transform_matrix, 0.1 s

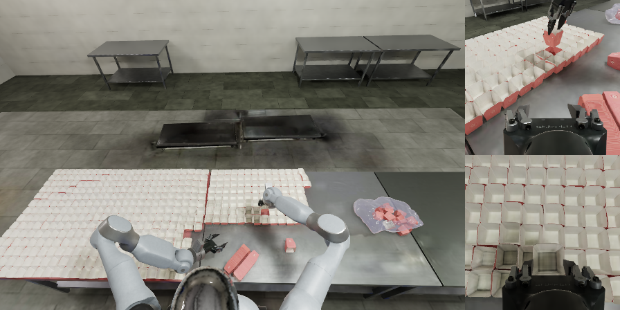R 645 -235 129, 35 2 -94, 4 -100 -1, 51. L 423 32 125, 58 -57 -57, -70 -71 0, 68. Camera -47 -65 1322, 70 3 -72, 2 -100 -2
right matrix: 0.936 0.037 0.349 0.645 0.032 -0.999 0.018 -0.235 0.350 -0.005 -0.937 0.129; gripper: 0.051
left matrix: 0.407 -0.703 0.583 0.423 -0.406 -0.711 -0.574 0.032 0.819 -0.003 -0.574 0.125; gripper: 0.068

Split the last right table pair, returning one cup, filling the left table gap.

right matrix: 0.921 0.185 0.342 0.608 0.171 -0.983 0.069 -0.190 0.349 -0.005 -0.937 0.146; gripper: 0.049
left matrix: 0.406 -0.704 0.583 0.423 -0.406 -0.710 -0.575 0.032 0.819 -0.003 -0.574 0.125
